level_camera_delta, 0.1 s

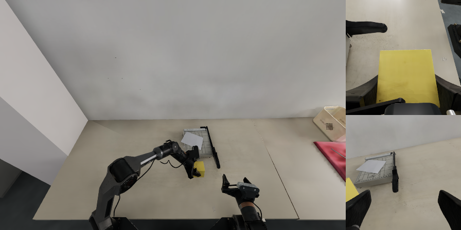R 285 738 263, 3 34 94, 98 17 -10, 99. L 114 782 331, 63 75 -17, -2 -20 -98, 57. Camera 863, -2 72 69, 100 3 0

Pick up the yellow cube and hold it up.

L498490506496495500489
